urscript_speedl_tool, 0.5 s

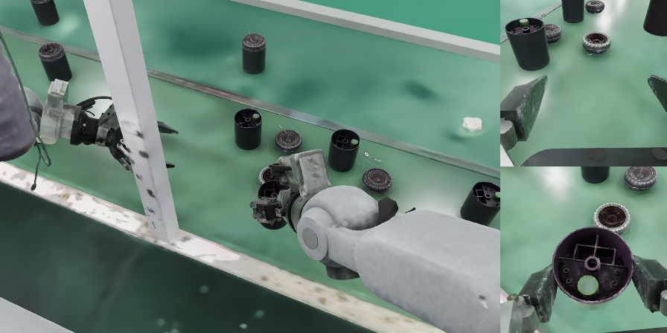R 43 689 515, -23 71 67, 95 0 32, 61. L -151 698 644, 94 34 2, 2 0 -100, 88. Camera 790, 0 76 65, 100 0 0

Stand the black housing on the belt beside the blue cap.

speedl(in_tool([0.091, -0.063, 0.092, 0.00, 0.00, 0.00]), a=5) # right
rq_move(114) # right
speedl(in_tool([0.000, 0.000, 0.000, 0.00, 0.00, 0.00]), a=5) # left
rq_move(0) # left
